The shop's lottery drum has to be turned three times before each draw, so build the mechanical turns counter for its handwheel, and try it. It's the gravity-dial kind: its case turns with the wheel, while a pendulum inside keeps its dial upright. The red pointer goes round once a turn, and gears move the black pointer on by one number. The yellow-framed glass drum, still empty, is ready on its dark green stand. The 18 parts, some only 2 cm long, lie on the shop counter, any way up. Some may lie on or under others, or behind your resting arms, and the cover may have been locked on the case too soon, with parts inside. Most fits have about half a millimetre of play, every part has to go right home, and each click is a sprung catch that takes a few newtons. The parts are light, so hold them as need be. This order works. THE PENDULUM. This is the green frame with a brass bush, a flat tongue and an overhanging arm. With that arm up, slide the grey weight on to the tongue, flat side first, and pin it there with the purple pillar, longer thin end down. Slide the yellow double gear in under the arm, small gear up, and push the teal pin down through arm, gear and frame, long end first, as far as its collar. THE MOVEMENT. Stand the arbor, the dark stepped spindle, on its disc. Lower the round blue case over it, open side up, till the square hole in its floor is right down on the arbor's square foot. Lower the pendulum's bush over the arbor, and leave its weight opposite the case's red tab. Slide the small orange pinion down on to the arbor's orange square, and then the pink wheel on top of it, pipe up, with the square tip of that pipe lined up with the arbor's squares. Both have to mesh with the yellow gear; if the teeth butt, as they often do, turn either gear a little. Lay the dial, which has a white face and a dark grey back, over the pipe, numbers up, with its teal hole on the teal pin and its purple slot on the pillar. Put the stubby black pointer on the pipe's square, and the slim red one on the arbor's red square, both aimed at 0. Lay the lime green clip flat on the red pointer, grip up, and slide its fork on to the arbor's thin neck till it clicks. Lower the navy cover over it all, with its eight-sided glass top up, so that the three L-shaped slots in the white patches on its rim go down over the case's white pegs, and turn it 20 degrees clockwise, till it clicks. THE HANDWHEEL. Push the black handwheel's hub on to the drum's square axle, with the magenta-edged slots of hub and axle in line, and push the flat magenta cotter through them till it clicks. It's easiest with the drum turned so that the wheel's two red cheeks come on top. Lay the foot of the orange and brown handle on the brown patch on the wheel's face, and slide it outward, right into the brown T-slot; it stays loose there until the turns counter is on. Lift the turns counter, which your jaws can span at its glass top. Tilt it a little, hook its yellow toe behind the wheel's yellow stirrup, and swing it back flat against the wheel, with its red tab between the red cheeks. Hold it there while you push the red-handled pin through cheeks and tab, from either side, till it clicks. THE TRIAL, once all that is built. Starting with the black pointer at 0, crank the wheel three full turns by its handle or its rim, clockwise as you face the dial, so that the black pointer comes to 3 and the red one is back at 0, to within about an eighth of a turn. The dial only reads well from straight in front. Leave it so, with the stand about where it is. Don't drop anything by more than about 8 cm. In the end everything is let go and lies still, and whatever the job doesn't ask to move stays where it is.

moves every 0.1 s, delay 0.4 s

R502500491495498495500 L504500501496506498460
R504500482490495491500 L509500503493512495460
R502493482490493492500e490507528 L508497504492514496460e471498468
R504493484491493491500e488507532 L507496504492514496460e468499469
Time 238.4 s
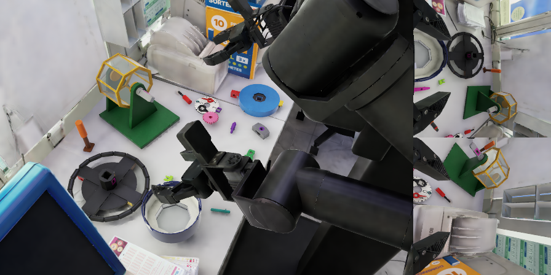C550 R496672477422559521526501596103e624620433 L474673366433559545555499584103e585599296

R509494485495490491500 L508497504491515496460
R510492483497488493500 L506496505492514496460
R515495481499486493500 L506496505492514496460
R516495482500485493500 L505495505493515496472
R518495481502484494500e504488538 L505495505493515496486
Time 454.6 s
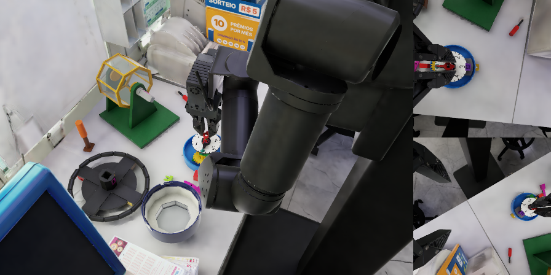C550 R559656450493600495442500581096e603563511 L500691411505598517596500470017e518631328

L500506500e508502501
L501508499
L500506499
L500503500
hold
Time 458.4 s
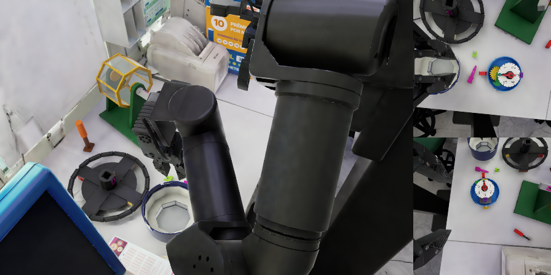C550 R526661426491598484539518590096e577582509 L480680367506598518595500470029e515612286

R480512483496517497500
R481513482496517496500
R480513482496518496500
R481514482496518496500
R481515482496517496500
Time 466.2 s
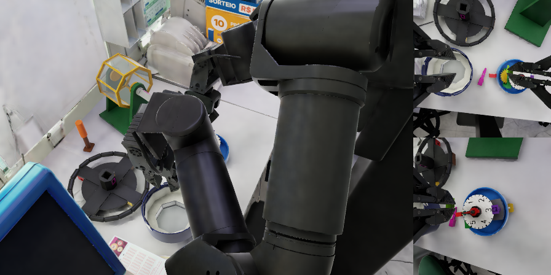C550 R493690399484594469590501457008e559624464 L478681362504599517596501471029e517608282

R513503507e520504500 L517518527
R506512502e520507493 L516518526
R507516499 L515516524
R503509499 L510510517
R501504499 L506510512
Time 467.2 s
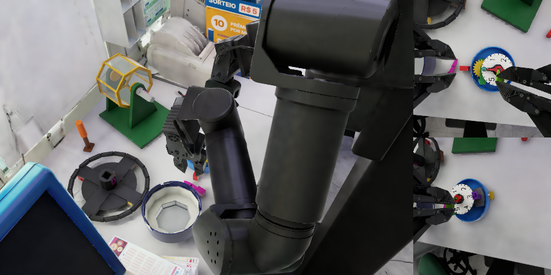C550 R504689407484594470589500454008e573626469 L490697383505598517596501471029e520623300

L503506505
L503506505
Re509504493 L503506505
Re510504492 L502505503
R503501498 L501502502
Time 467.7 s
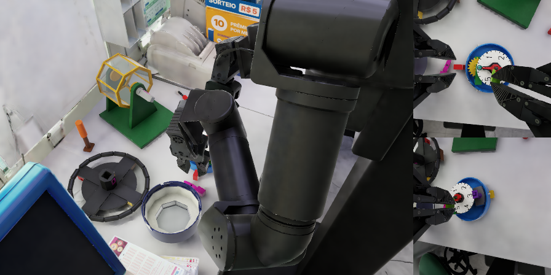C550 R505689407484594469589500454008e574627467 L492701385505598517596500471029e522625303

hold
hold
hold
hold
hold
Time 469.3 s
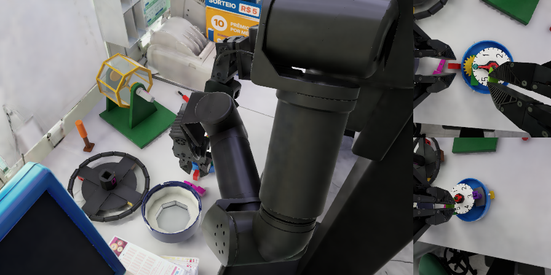C550 R505689407484594469589500454008e577628465 L493705387505598517595500470029e523626305

L500506501
L499506501
L500506502
L499506501
L499503500500500500477
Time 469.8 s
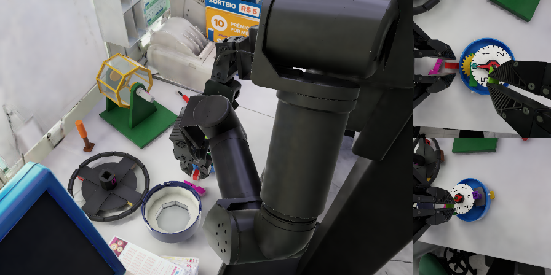C550 R505689407484594470589500454008e577628465 L494709388506598517595499470029e524627306

L499501500500500500477
L499500500500500500484
L500500500500500500494
L500500500500500500493
L500500500500500500493
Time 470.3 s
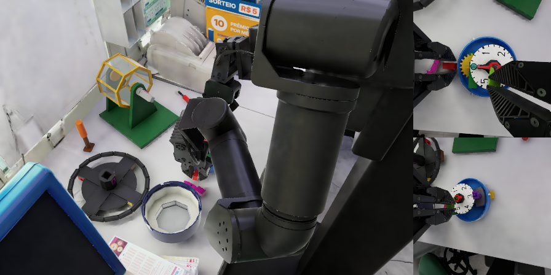C550 R505689407484594470589500454008e577628465 L493711388506598517595499470019e524627307

hold
hold
hold
hold
R500503500
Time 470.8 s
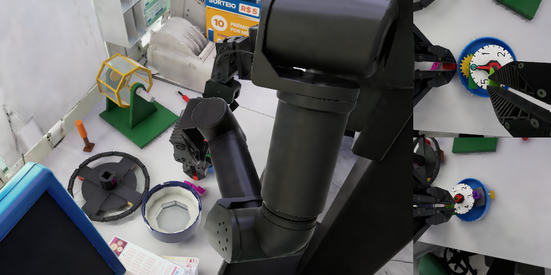C550 R505689407484594470589500454008e577628465 L493711388506598517595500470014e524627307

R500506501500499500493
R500508501
R500508502
R501506502
R501504501
R500504501
R500504501e505502495
R500503501e505502494
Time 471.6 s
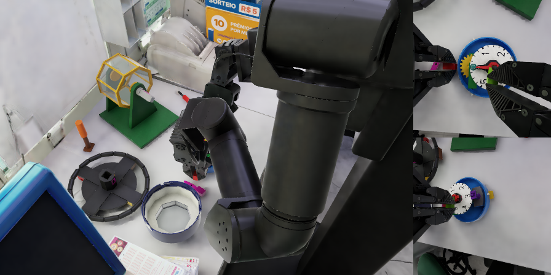C550 R504692407484594469589500455008e578628464 L493711388506598517595500470014e524627307

R500500500
hold
hold
hold
R498500501
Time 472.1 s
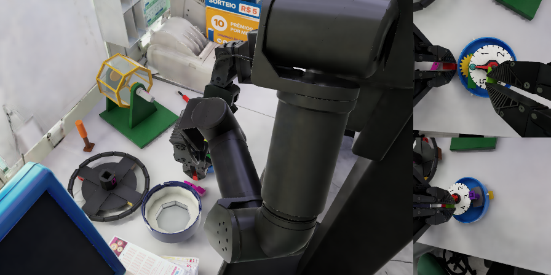C550 R504693407484594469589500455008e580629463 L493711388506598517595500470014e524627307

R496500502
R495500503
R494500504
R493501504
R492501505
R491501506
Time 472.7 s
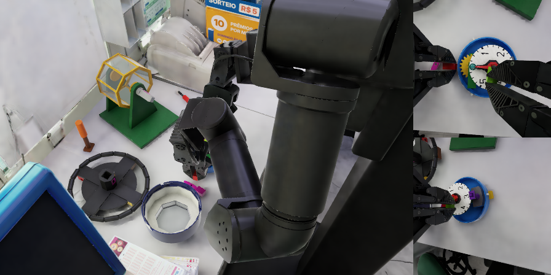C550 R504693407485594469589499455008e579629463 L493711388506598517595500470014e524627307

R491501507
R493501507
R494501507
R494501506 L502500500
R494501506 L502500500
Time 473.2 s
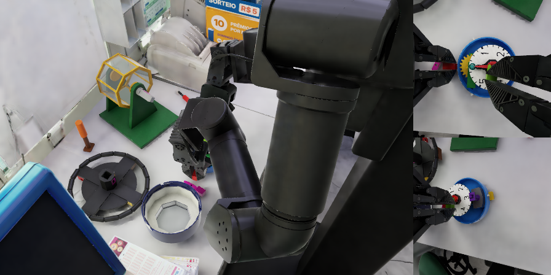C550 R502693407486594468589498455008e578629463 L493711388505598517596500470014e524627307

R494501507 L502500500
R495501507 L503500500
R495501507 L503500500
R495501507 L503500500
R499500504 L503500500
R503500502 L502500500
R507491500 L502500500
R510482496
R511484509499497502494 L496500499
R513490522499495502493 L494501497
R511496521 L491503494
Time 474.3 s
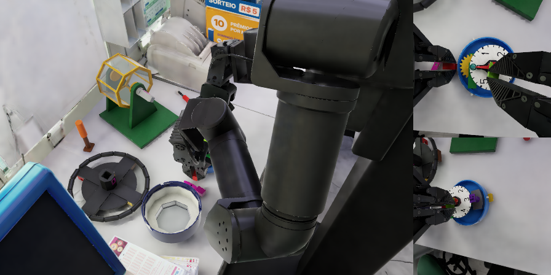C550 R503692408485594470589500454008e578628463 L494711388506598517595499470014e524627307

R509502526501499500494 L486504489498497503490
R512507534501498501494 L483505486497497503490
R515510542502499501494 L482505485496497504490
R515511544503500500494 L481505484496496504490
R500500500500500500494 L477507481496496505490
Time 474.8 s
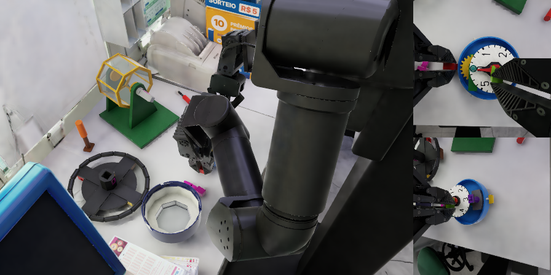C550 R509688412486593467592500460008e583626470 L498709393510597520594497467014e525628308

R500500500500500500493 L480505485497497504490
R499501497 L482506483496497503490
R501501508 L488503491498498503490
R501501506 L487503491498498503490
R501501506 L487503491498497503490
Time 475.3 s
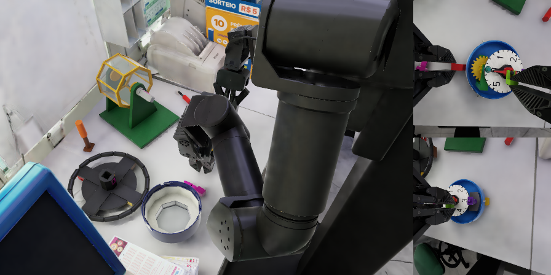C550 R513691418486593466593500464008e591623475 L497710392509598520595498467014e525628308

R500501505 L487503491497498503490
R499501504 L487503491497498503490
R499502503 L487503491498498503490
R498503502 L488503491498497502490
R499503502 L488503492498498502490
R499503502 L489502493498498502490
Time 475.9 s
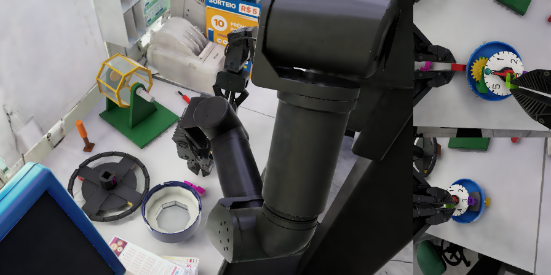C550 R512691417486592464594500465008e591623475 L497710391509598519595498468014e525628307

R499503501 L489501493499498502490
R500504501 L489501494499498502490
R501504502 L490501495
R502503503 L492501496
R502503504 L492500496
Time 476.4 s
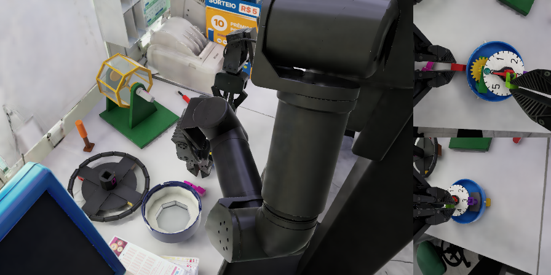C550 R511691416486592464594501465008e590623474 L496711390508598518595498469014e525628307

R502503504 L492500496
R502503504 L492500496
R502503504 L492500497
R502503504 L492500497
R502503504 L492500496
R501503502 L492500496
R500504501 L492500497
R499504500 L492500497
R500504500 L493500498
R500504500 L495500499
R500504500 L496500500
R501504500 L497499500
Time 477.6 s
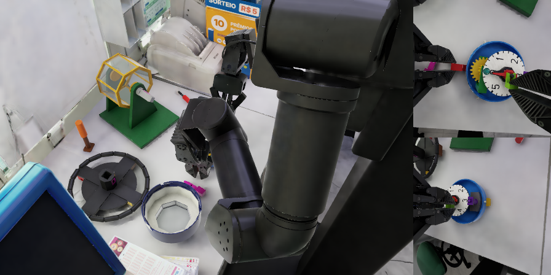C550 R510691415485592464594501465008e589624473 L495711389508598517595498470014e524627307

R501504499
R502504500
R503504501 L501499502
R504504501 L501499502
R504504501 L501499502
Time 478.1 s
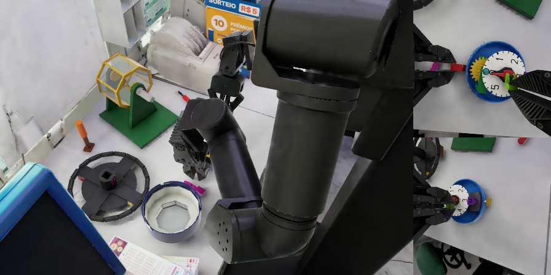C550 R509691414485592465594502465008e587625472 L493711388506598517596499470014e524627307

R504504501 L501499502
R504504501 L501499502
R504504501 L501499502
R504504502 L501499502
R503504501 L501500502500501500514
R503504501 L501500502500501500514
R503504501 L502500500500500500511
L504503497
R500501500 L504503497
L502502498
L501501498
